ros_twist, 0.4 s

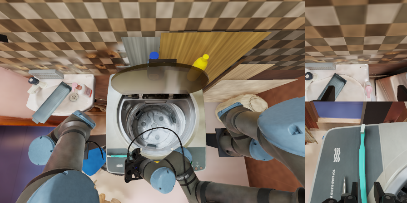R -73 122 39, 7 52 -85, 100 1 9, 26. L 369 520 424, 47 1 -88, -1 -100 -1, 88. Camera 72 9 761, 24 -1 -97, -2 -100 1

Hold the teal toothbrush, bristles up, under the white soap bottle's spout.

right_twist: {linear: {x: -0.002, y: 0.011, z: -0.016}, angular: {x: 0.06, y: -0.03, z: 0.00}}
right_gripper: {position: 0.026}
left_twist: {linear: {x: 0.000, y: 0.000, z: 0.000}, angular: {x: 0.00, y: 0.00, z: 0.00}}
left_gripper: {position: 0.088}
